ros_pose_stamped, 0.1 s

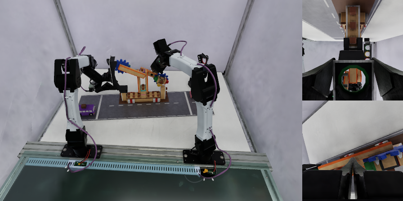R 446 -42 213, 73 21 -65, -25 -80 -54, 0. L 398 204 125, 5 -63 -78, 99 10 -1, 72. Camera -459 -83 819, 72 5 -69, 6 -100 -1
right_pose: {position: {x: 0.4464, y: -0.0421, z: 0.2127}, orientation: {x: -0.878, y: 0.229, z: -0.363, w: 0.213}}
right_gripper: {position: 0.0000}
left_pose: {position: {x: 0.3978, y: 0.2045, z: 0.1249}, orientation: {x: 0.629, y: 0.702, z: -0.229, w: 0.244}}
left_gripper: {position: 0.0718}

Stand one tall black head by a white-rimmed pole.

right_pose: {position: {x: 0.4462, y: -0.0419, z: 0.2128}, orientation: {x: -0.878, y: 0.229, z: -0.362, w: 0.213}}
left_pose: {position: {x: 0.3958, y: 0.2046, z: 0.1149}, orientation: {x: 0.629, y: 0.695, z: -0.240, w: 0.254}}
left_gripper: {position: 0.0305}
